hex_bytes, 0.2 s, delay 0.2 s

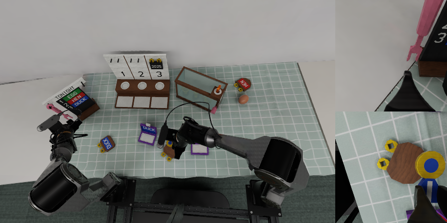R -30 775 178, -20 98 3, 24 1 97, 23. L -533 725 268, -50 60 62, 77 -1 63, 38. Camera 850, -9 91 40, 100 9 0

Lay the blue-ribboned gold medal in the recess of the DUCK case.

9E88008A67E084581EFFF7FE7F97FD800800800A04
